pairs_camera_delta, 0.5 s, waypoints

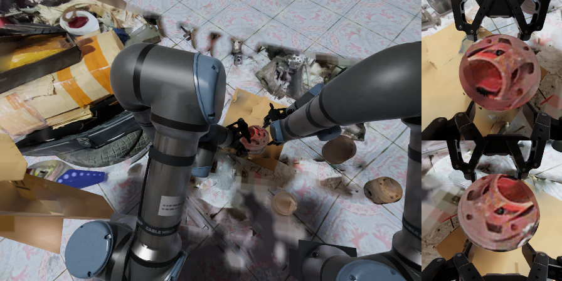R 248 -17 984, -45 49 75, -30 -87 38, 77. L 150 14 975, 56 16 81, 32 87 -39, 76. Camera 1002, -7 -38 -92

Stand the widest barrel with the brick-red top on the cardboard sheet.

R: position x=+21 y=-24 z=+19 rotation rx=-0.3 ry=-2.2 rz=-4.0 grip=-1 | L: position x=+32 y=-23 z=+14 rotation rx=+0.3 ry=-1.1 rz=-3.9 grip=-1
